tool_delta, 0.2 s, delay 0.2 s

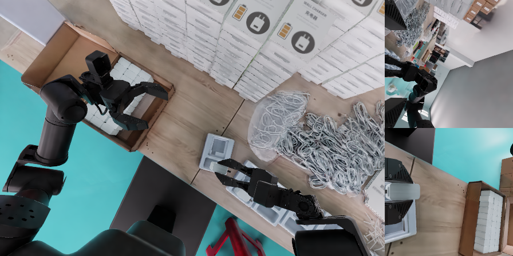R 99 586 -82, -68 71 20, 30 3 95, 28. L -75 442 88, 93 -15 -34, -37 -50 -78, 108. Camera 707, 0 99 10, 100 0 0

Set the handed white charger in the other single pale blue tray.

R484499513501490494473 L500500500500500500499
